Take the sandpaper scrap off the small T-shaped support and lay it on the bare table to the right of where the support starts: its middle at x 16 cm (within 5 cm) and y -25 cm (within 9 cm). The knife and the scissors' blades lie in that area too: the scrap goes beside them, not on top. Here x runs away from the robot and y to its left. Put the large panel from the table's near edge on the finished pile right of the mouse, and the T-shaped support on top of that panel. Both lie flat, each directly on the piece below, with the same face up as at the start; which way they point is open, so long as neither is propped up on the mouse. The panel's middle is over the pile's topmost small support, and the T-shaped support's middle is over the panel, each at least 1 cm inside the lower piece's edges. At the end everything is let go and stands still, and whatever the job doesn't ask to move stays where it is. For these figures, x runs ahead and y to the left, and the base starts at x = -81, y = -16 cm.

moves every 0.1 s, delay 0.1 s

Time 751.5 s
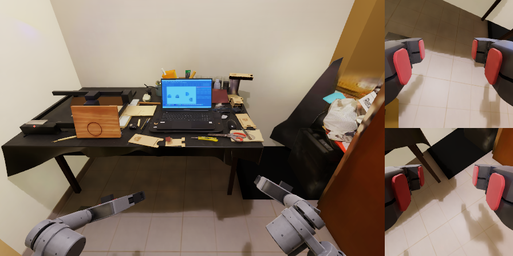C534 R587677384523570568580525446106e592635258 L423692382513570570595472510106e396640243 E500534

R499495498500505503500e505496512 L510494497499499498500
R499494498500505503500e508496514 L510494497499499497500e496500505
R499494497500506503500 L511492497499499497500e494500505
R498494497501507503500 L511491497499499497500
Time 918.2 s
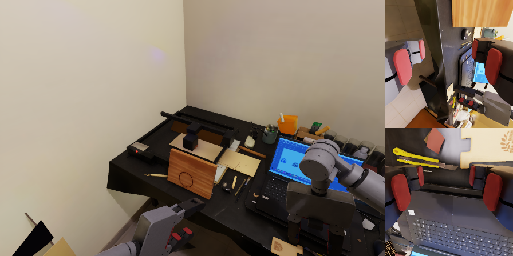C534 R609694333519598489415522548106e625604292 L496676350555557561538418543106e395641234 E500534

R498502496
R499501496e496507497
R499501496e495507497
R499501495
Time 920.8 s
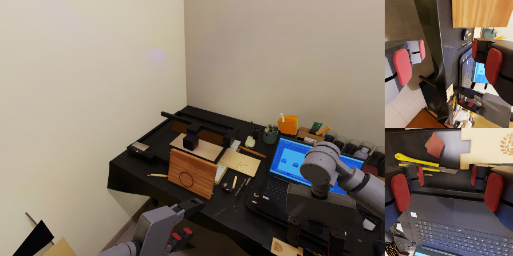C534 R608694330520597490417522550106e624607291 L496676350555557561538418543106e395641234 E500534

R499500497
R499500497
R498500497
R499500498
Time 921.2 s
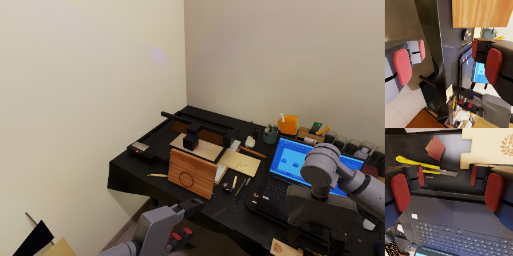C534 R607694329520597490417523551106e624607290 L496676350555557561538418543106e395641234 E500534

hold
hold
hold
R499495500
R499490500501500501500
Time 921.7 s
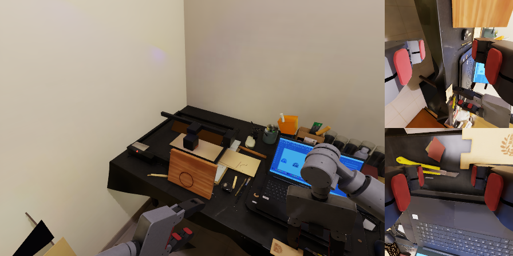C534 R608693328521597489417523551106e624608289 L496676350555557561538418543106e395641234 E500534

R495492496503499502500
R491496492504498503500
R491497490504499503500
R492497492504499502500
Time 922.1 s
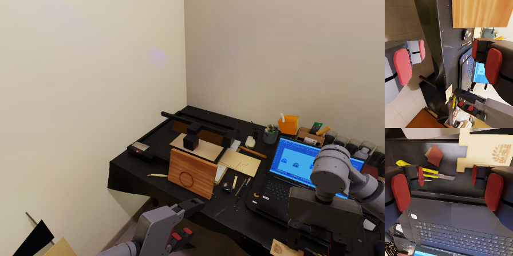C534 R603690326516599495415517549106e626610287 L496676350555557561538418543106e395641234 E500534

R492500492503499502500
R491502491
R491502490501500502500e506501494
R491502490502499502500e508501493
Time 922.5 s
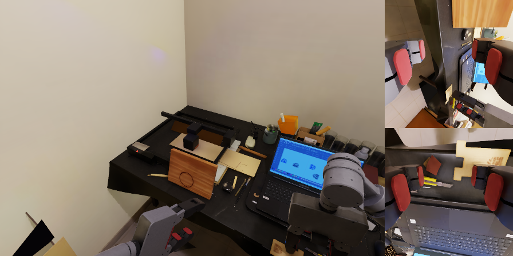C534 R600690323514599498414513549106e628612283 L496676350555557561538418543106e395641234 E500534

R491502491502499502500
R490502491501500502500
R493501493501500502500
R494501494501499502500
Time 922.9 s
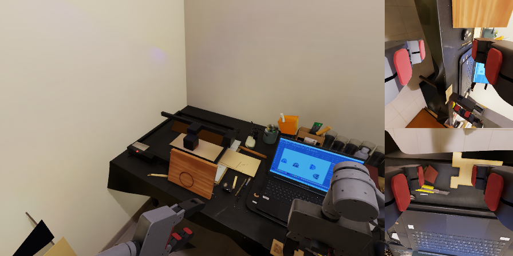C534 R596691318511599500413509548106e629614280 L496676350555557561538418543106e395641234 E500534

R493502493502500502500
R493502494
R493502494501499501500
R494501495
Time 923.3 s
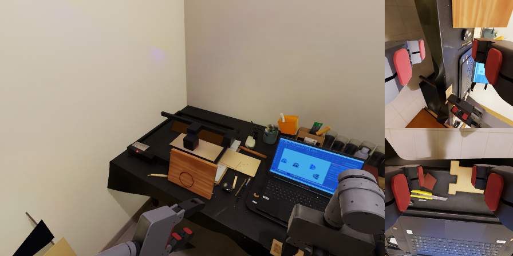C534 R593692316509600503412506548106e630616278 L496676350555557561538418543106e395641234 E500534

R495501495501500501500
R496501496
R496501496501500501500
R496500497
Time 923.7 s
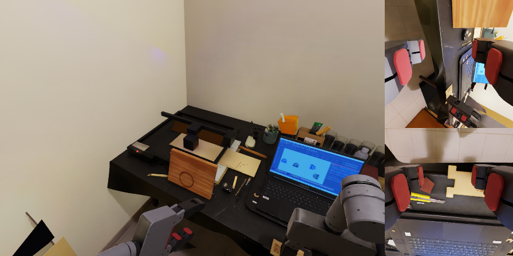C534 R591693314507600504412504547106e630617276 L496676350555557561538418543106e395641234 E500534

R497500497500500501500
R497501498
R497501498501500501500
R497500498
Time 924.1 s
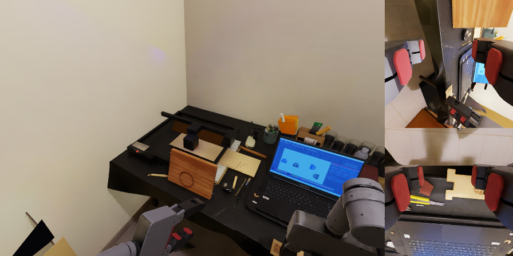C534 R589693312506600504412503547106e630617275 L496676350555557561538418543106e395641234 E500534

R497500497
R497501497500500501500
R497501498
R498500498501500501500
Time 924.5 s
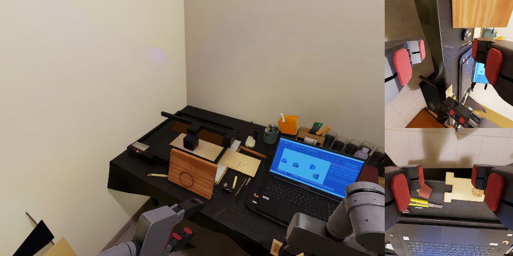C534 R588693311505600504412502547106e630618274 L496676350555557561538418543106e395641234 E500534

R497500498
R498501497
R497501497
R498500499
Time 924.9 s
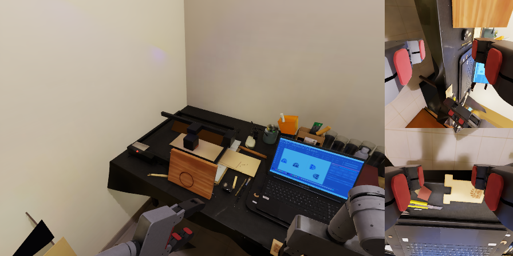C534 R588693310504600505412501547106e630619273 L496676350555557561538418543106e395641234 E500534

hold
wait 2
R498503498499501501500
R497506495
R496507494499501501500
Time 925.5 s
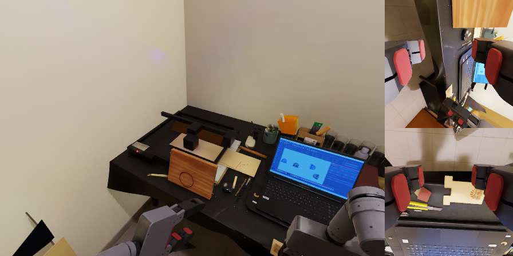C534 R587695309503600505412501547106e630619272 L496676350555557561538418543106e395641234 E500534

R497507496498501501500
R498507499498501501500
R499507499
R499506499499501501500e496506493
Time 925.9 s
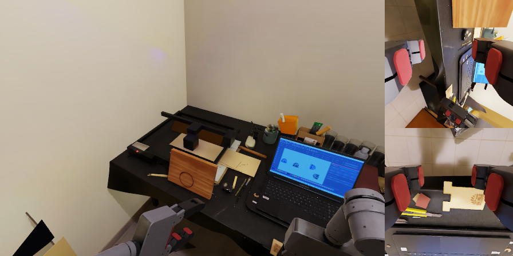C534 R585698308502600502413500549106e630620270 L496676350555557561538418543106e395641234 E500534

R500505499e495506494
R500504500
R500504501
R500504500499500501500
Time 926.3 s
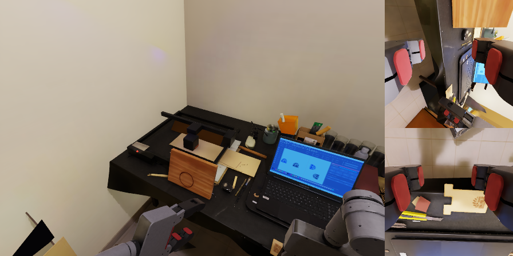C534 R586700308501600502413501549106e629622269 L496676350555557561538418543106e395641234 E500534

R500504500
R500504500e495504497
R500504500e494505496
R499503500
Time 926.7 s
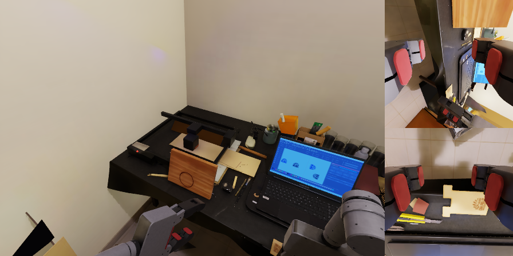C534 R585702308501600501413500549106e629622268 L496676350555557561538418543106e395641234 E500534

R501502502
R502501503499500500500
R502500503
R502500504
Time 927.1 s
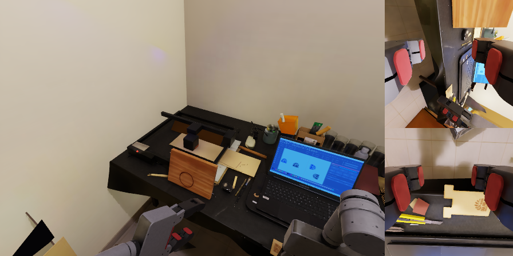C534 R587702309501600500413501550106e629623267 L496676350555557561538418543106e395641234 E500534

R502500504
R502500503e495503498
Re495504497
hold
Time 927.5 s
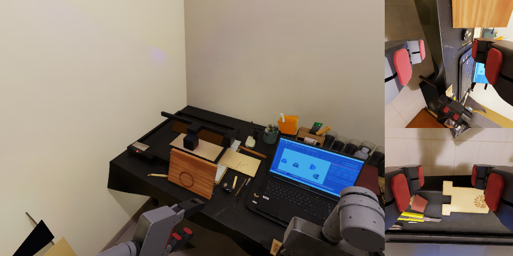C534 R587702310500600500413500549106e628623268 L496676350555557561538418543106e395641234 E500534

hold
hold
R500500502
R501500503
R501500501500500500495
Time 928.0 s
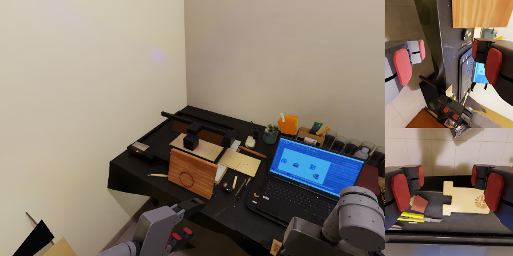C534 R587702310501600500413501549106e628623267 L496676350555557561538418543106e395641234 E500534

R501500500500500500495
R500500500500500500489
R500499500500500500489
R500500500500500500489
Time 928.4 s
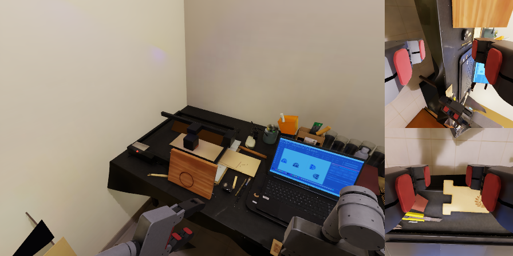C534 R587702310501600500413501549089e628623268 L496676350555557561538418543106e395641234 E500534

R500500500500500500489
R500500500500500500489
R500500500500500500489
R500499500500500500489
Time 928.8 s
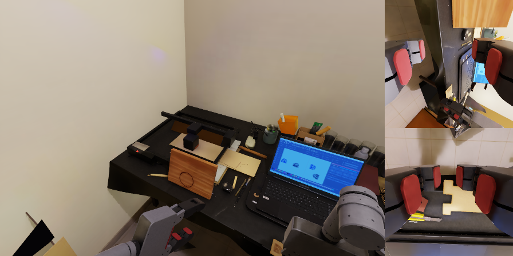C534 R587702310501600500413501549063e628623268 L496676350555557561538418543106e395641234 E500534

R500500500500500500489
R500500500500500500489
R500500500500500500489
R500500500500500500494
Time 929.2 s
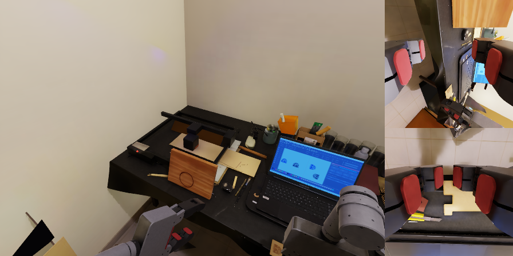C534 R587702310501600500413501549034e628623268 L496676350555557561538418543106e395641234 E500534

R500500500500500500489
R500500500500500500495
hold
hold
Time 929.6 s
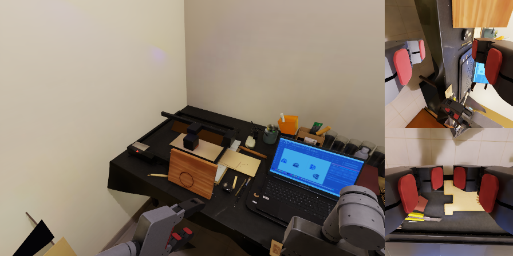C534 R587702310501600500413501549003e628623268 L496676350555557561538418543106e395641234 E500534

hold
R500500500500500500505
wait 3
R500496500
R500492501
R501491501
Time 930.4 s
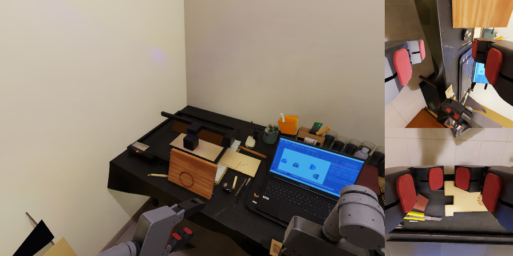C534 R588701311501600500413501549003e628623268 L496676350555557561538418543106e395641234 E500534

R501491502
R502493503502500499500
R503494504504500498500
R503494505504499498500
